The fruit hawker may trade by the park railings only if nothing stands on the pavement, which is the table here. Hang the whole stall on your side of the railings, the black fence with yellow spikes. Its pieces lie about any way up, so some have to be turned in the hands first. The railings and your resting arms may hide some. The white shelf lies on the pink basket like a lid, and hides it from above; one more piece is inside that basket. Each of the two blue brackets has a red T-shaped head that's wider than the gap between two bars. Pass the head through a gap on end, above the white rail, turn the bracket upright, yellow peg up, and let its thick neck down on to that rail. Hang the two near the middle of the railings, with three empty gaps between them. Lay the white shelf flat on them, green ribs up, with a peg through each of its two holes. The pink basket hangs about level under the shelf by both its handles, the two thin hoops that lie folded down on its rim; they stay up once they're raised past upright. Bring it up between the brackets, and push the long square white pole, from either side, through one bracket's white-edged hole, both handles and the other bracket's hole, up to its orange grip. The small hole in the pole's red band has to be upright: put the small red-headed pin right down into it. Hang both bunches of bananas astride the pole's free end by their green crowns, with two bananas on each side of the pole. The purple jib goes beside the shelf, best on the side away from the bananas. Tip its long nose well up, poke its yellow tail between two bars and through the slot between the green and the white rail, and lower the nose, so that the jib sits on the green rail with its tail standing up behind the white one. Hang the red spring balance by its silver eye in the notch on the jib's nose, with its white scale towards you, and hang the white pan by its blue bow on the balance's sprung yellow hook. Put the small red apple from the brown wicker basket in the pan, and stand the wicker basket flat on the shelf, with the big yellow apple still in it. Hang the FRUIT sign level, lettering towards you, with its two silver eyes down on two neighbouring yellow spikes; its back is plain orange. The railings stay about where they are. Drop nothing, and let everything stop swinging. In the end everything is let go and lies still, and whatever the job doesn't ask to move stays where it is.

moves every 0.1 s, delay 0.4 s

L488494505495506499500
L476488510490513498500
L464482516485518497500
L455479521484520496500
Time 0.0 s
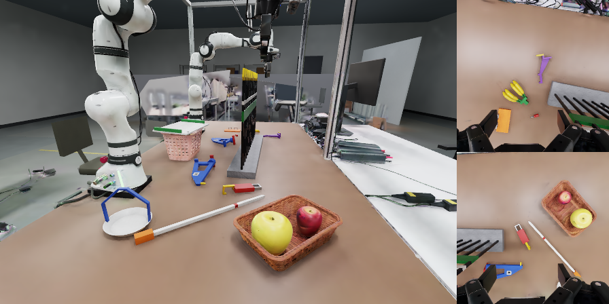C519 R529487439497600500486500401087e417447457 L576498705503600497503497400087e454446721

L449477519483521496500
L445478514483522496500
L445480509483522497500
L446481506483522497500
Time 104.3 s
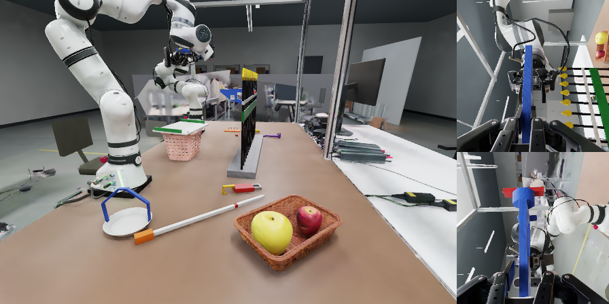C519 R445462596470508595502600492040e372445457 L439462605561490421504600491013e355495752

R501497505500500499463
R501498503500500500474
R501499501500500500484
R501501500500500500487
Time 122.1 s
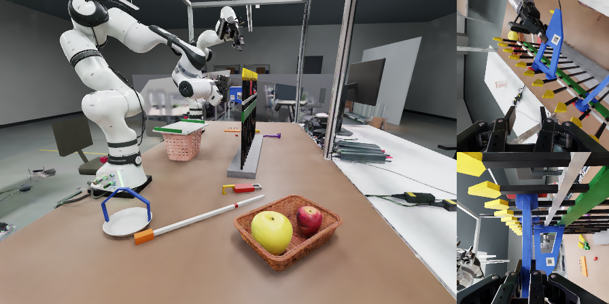C519 R499511559548500588500600499013e365450484 L518455606528571435472570565040e436445744

R501501501
hold
hold
hold
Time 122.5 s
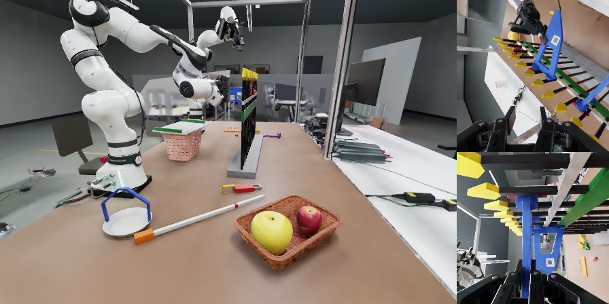C519 R500512559548500588500600499013e366450484 L518455606528571435472570565040e436445744

hold
hold
hold
R500500499494500502490
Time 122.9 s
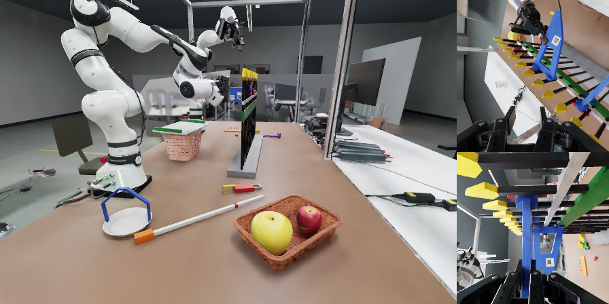C519 R500512559548500588500600500013e367449484 L518455606528571435472570565040e436445744

R500499499489499503490
R501498498485500504490
R501495497483501505490
R500494497481501505490
R499494497481501505490
R498494498481502505490
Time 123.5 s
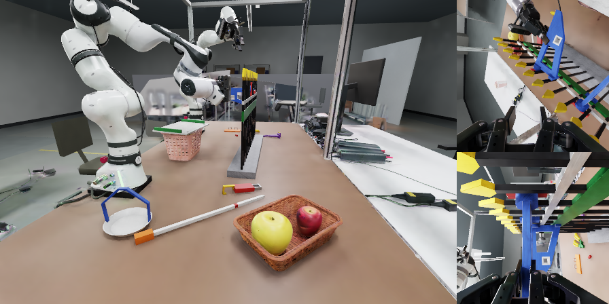C519 R500513559545508589499600491013e366450484 L518455606528571435472570565039e436445744

R498495499482503505490
R498496500482503505490
R499496500482504505490
R499496501481504505490
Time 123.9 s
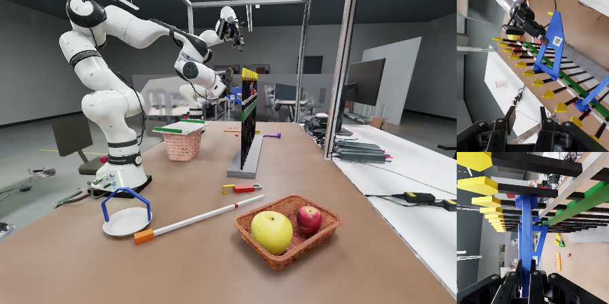C519 R500513559543527586496596472013e363451485 L518455606528571435472570565039e436445744

R500496501481504504490
R501496501482504504490
R501497501482504504490
R501498502482504503490
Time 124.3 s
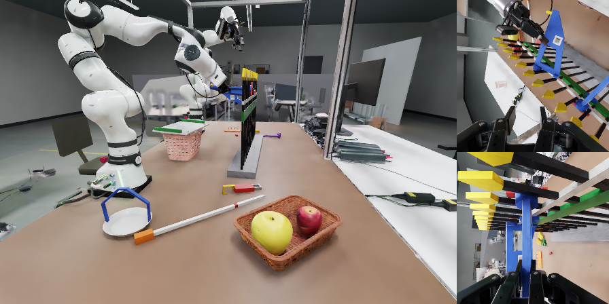C519 R500512559540545580493588454013e361452486 L518455606528571435472570565039e436445744

R501497502482504503490
R501497502482504503490
R500497502482504503490
R499498503482503504490e500508518
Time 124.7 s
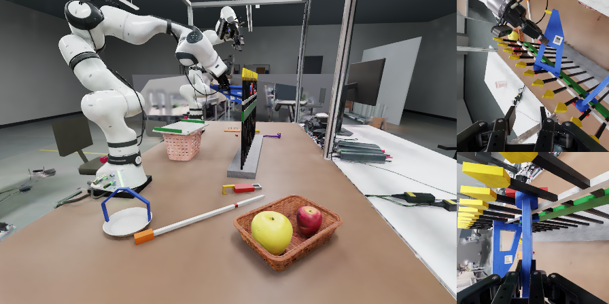C519 R500512559538562569490577437013e360454489 L518455606528571435472570565039e436445744

R499498503482503504490e502508519
R499498504482503504490
R499498504482503504490
R499499504482503504490
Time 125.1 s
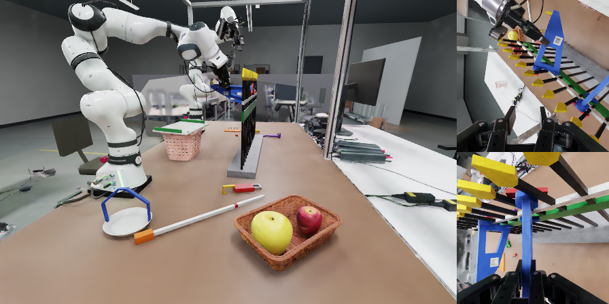C519 R500512559537575555487563423013e361455493 L518455606528571435472570565039e436445744

R499499505482503504490
R499499505482503504490
R498499505481503504490
R498499505481503504490
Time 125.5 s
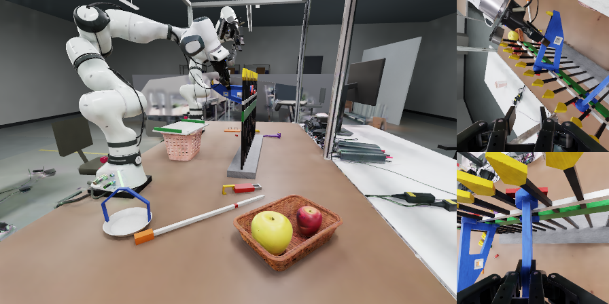C519 R501513559534585540486547413013e363456497 L518455606528571435472570565039e436445744

R499499506481503503490
R499499506481503503490
R499500506480503503490
R498501506480503503490
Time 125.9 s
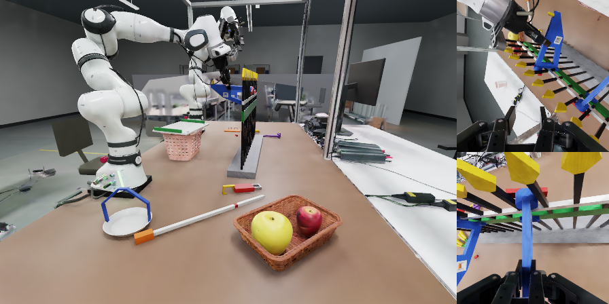C519 R501513559531592525484531406013e367457501 L518455606528571435471570565039e436445744

R498501507481503502490
R498503506486503500490
R498505506492503499490
R497507504496503498490
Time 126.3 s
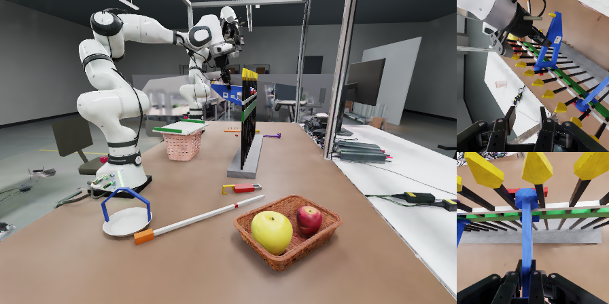C519 R501514559527596505484510402013e372459507 L518455606528571435471570565039e436445744

R497509503497503497490
R497511503498503496490
R497513503499503494490
R497514503499502493490
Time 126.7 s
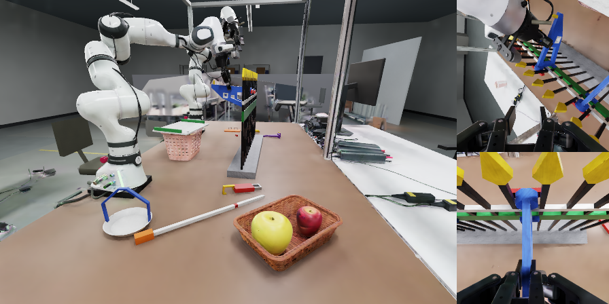C519 R501514560527596495483500401013e375461511 L518455606528571435471570565039e436445744

R497515504500502492490e479509504
R498512503500502493490
R498508503501502494490
R498505502501502495490
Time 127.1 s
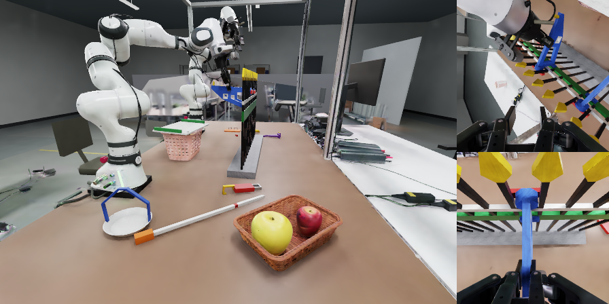C519 R501516560528596494483499402013e374462512 L518455606528571435471570565039e436445744

R498503502501502496490
R498502502501502496490
R498503502501502497490
R499503502501502497490
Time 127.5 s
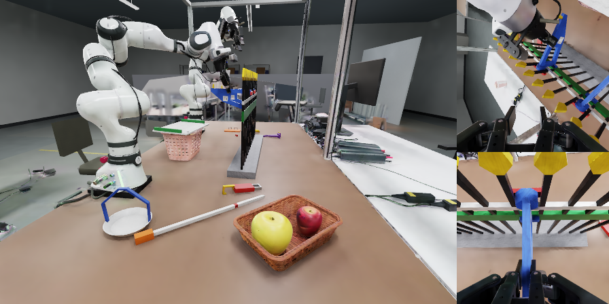C519 R500518560531595494483499401013e371463512 L518455606528571435471570565039e436445744

R499502502
R499501502
hold
hold
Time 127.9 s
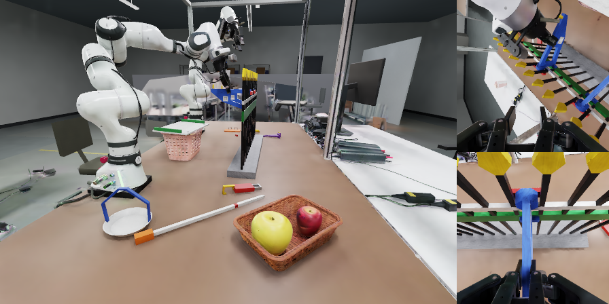C519 R500518560533594494482500402013e370463512 L518455606528571435471570565039e436445744

hold
hold
hold
hold
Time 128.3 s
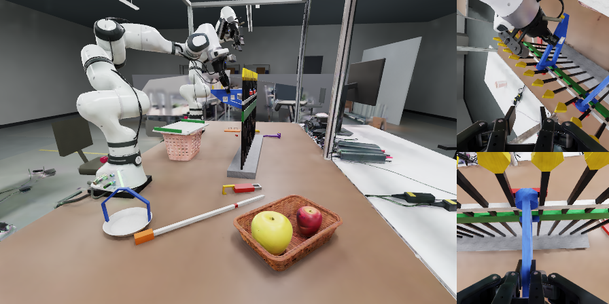C519 R500519561535594494481500402013e369465513 L518455606528571435471570565039e436445744

hold
R500503501
R500505501
R500504500
R500504501
R500503501500499500527
R501502502500499500527
R500502502499499500526
R500503502499499501517
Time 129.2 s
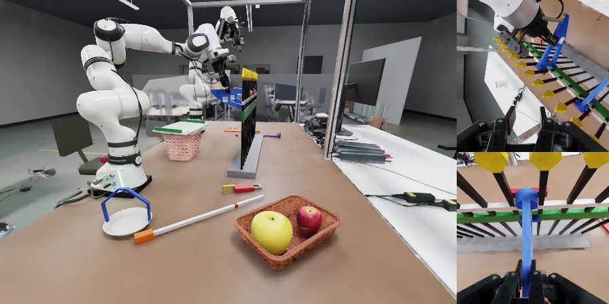C519 R500519560534594494480501402013e368465513 L518455606528571435471570565039e436445744

R500503502499499501507
R500502501
hold
hold
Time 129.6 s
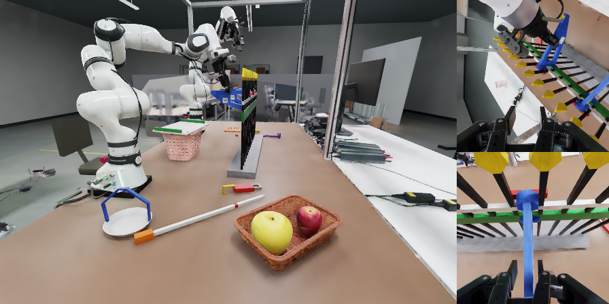C519 R500519560534594494480501402040e368465513 L519455606528571435471570565039e436445744

hold
hold
hold
hold
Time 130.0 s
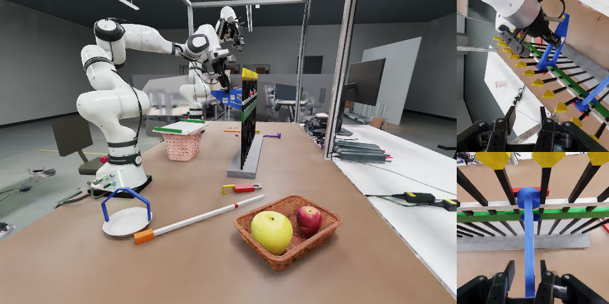C519 R500520561534594494481501402040e369465513 L519455606528571435471570565039e436445744

R497492502
R494485502
R488470502
R482457501
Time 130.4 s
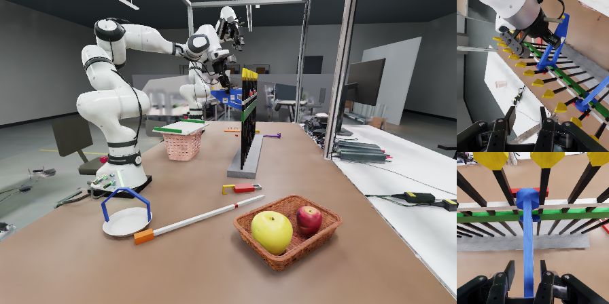C519 R500520560534594494481500402040e369465513 L519455606528571435471570565039e436445744

R476447500
R473443501
R477459500
R483477499
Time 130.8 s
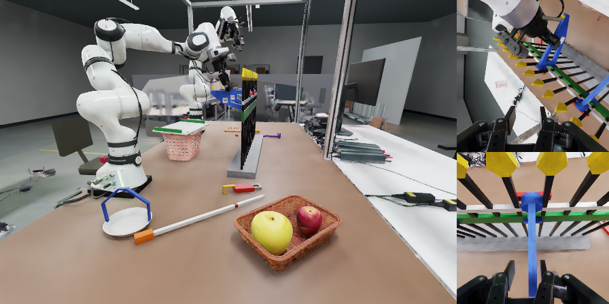C519 R500514562535593494482500402040e369464512 L519455606528571435471570565039e436445744

R488492498500503502500
R491499497500503502500
R491500497500503502500
R491499497500503502500
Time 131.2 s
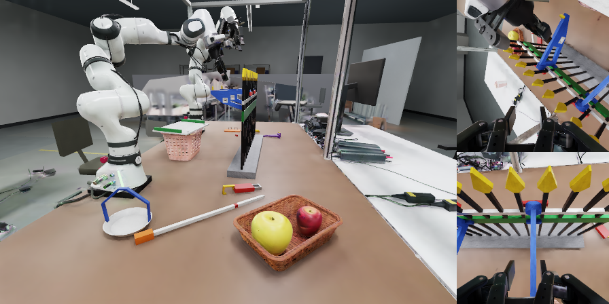C519 R495500563536593495484501401040e368463510 L519455606528571435471570565039e436445744

R492499498
R494498499
R496498499
hold
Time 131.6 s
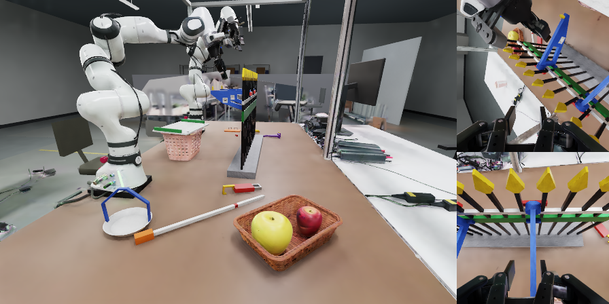C519 R495500563535593494483500402040e368463510 L519455606528571435471570565039e436445744

hold
hold
hold
hold
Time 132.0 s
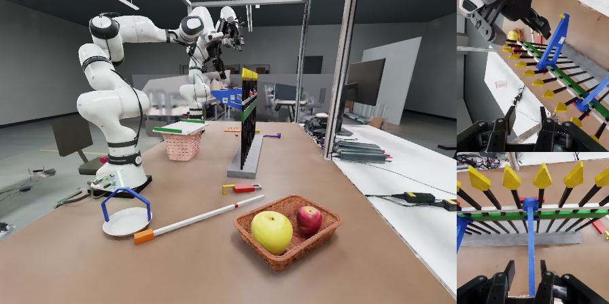C519 R493499562534594494481500402040e368462509 L519455606528571435471570565039e436445744

hold
R488498508501500501500 L502498513501495502500
R476495517501501502500 L504496526502491505500
R465492524502501502500 L505495538504488507500
R472492521 L501496533504491506500
R472496521503501502500 L499495537504490507500
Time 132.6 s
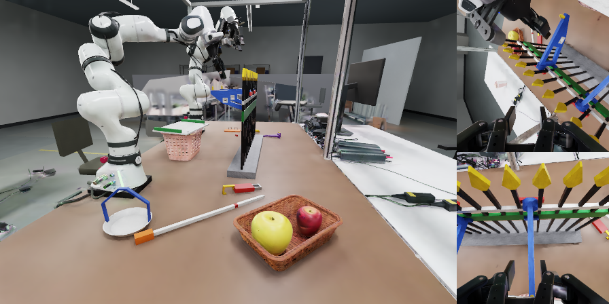C519 R492499562533594494481500402040e367462509 L519455606528571435471570565039e436445744

R471501522503502503500 L498495540504489508500
R466505526504503504500 L499496545504487509500
R474504522504502503500 L498497535503491507500
R474511524504502503500 L498496536504491507500
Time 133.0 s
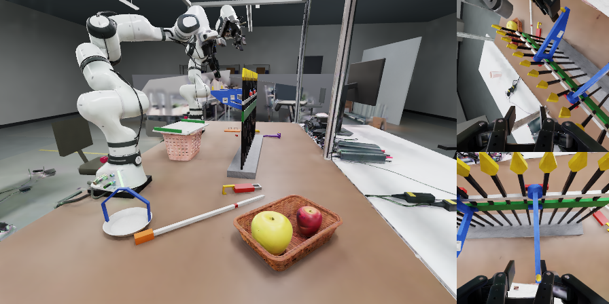C519 R483498568531595495480501402040e365462507 L522453615532574441460567562039e433445745

R474517526503502504500 L498497538504490508500
R471524529503503505500 L499496543505488509500
R478520523503502504500 L498497534504491507500
R480523523503502504500 L498496535504490507500
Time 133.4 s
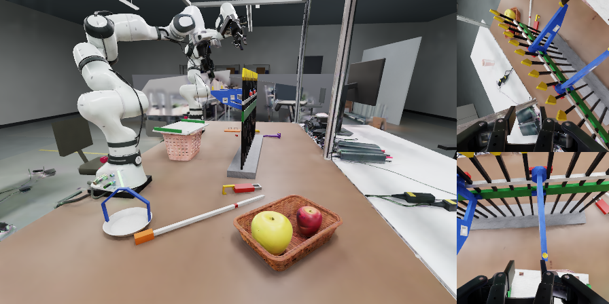C519 R474499574527596497479503402040e363462506 L523451625533578447448562559039e431446747

R480527524503502504500 L498497537504489508500
R477533526503503505500 L499496542504488509500
R483528520502502504500 L498496533503491507500
R485532519501502504500 L497497522502495505500e494500500
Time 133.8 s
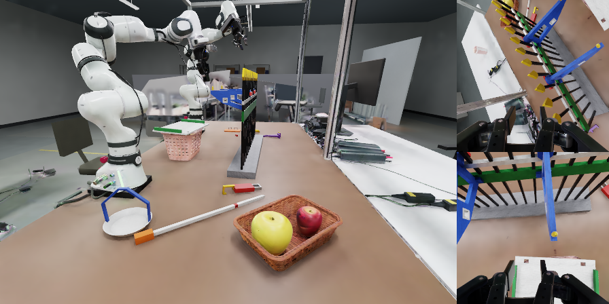C519 R467504580523597498477504403040e361463506 L524450634534581453439557555039e429446748

R486535520502503504500 L495500511502498503500e495500499
R485540524502503505500 L493502505
R491533519502503503500 L493503502
R494535520502503503500 L493503501
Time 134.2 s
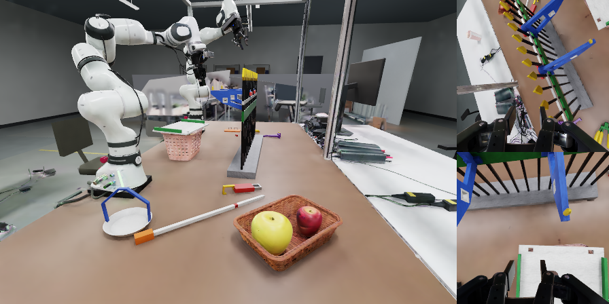C519 R460510586518598500476504403040e361464507 L526448644533585459430552549039e428446749

R495537522502503503500 L495502501
R493543526502503504500 L496500500
R499535521502503502500 L497499499
R499536523502503501500 L498499499
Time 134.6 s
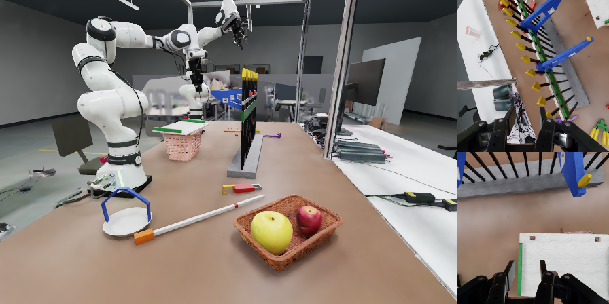C519 R453519591512599500475503403040e360465509 L525448646534585460428550548039e427446749

R499537526502503502500
R497540528502503502500
R501534525502502501500
R503530523502502501500
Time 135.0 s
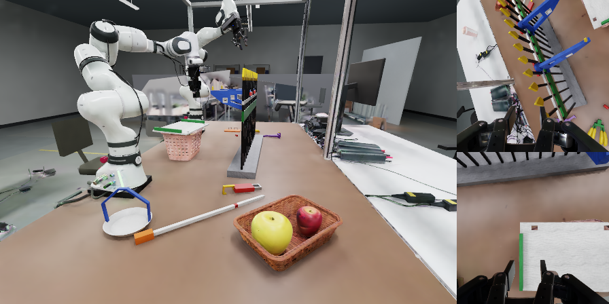C519 R447529597505600499473500404040e361467512 L524449646532586461428549549039e427446749

R504526522502503501500
R504524522502503501500
R505522520502503500500
R506520518502502499500
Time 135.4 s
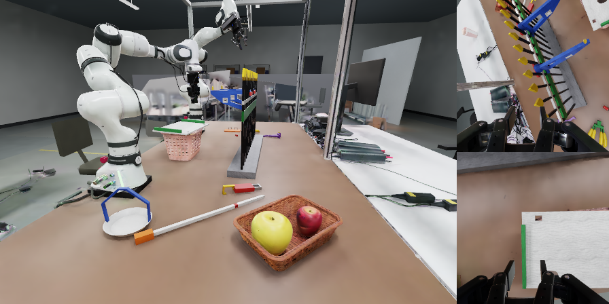C519 R443538602500600499472499404040e362469514 L524449646532586460428549549039e427446749

R507519516502502499500
R508517516502502499500
R509517515502502499500
R509517515502502499500
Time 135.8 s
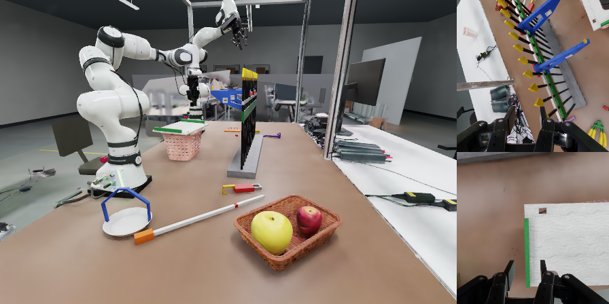C519 R441542605498600499472498404040e363471516 L524449646532586460428549549039e427446748

R509517515502502499500
R510515513502503499500
R511513512502503498500
R512511510502502498500
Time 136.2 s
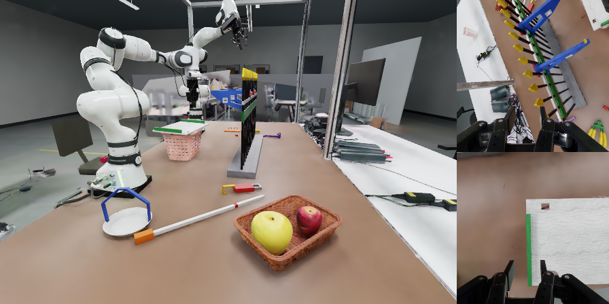C519 R439545606496600499472498404040e363472518 L524449646532586460428549549039e427446748

R511510510502502498500
R511510509502502498500
R511510509502502498500
R511510507502502498500
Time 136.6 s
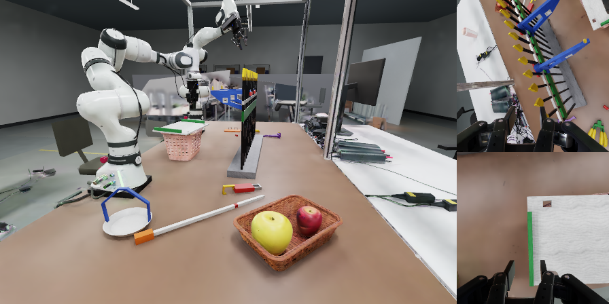C519 R439546608496600498471497404040e364473519 L524449646532586460428549549039e427446748

R508507505
R504503503
hold
R499498501
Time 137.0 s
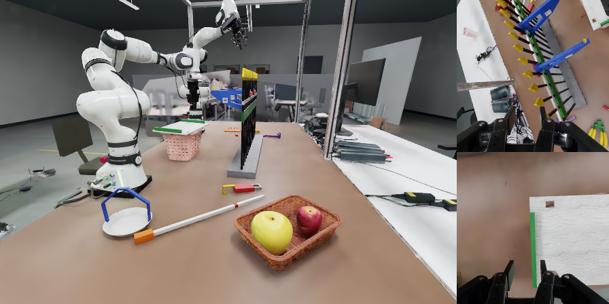C519 R441548609496600500470499405040e364474520 L524449646532586460428549549039e427446748

R499497500
R499498499
R499498498
R499498498
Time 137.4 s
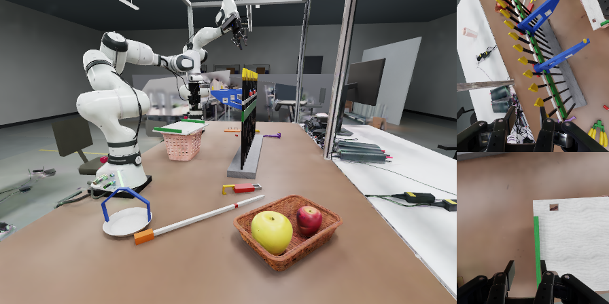C519 R442549610498600500469500405040e364475521 L524449646532586460428549549039e427446748

R499498498
R499499498
R499499499
R498500499
R498500499
R497510494
R497520490500499501500
R496530487
R496536485500498501500
R497536488
R498533491
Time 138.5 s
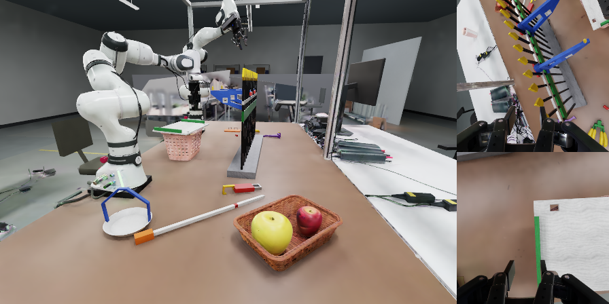C519 R442550610497600501469500405040e363475521 L524449646532586460428549549039e427446748

R500529494
R501528496
R502526497
R502525498
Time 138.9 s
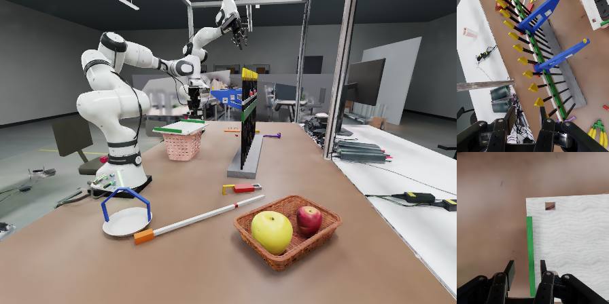C519 R441559606495600501469499405040e362476520 L524449646532586460428549549039e427446748

R503520498
R504514498
R505510498
R504507499
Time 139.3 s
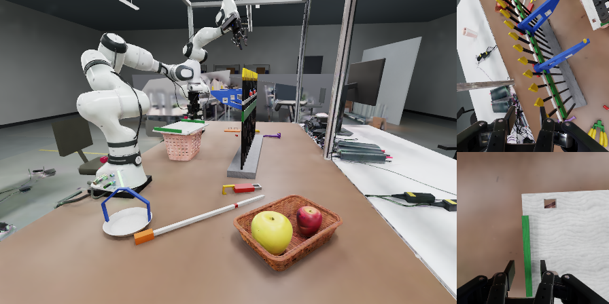C519 R440564606494600501469499405040e361476521 L524449646532586460428549549039e427446748

R504507499499498498460
R503506499499499498460
R503505499499499499464
R502503500500499499474
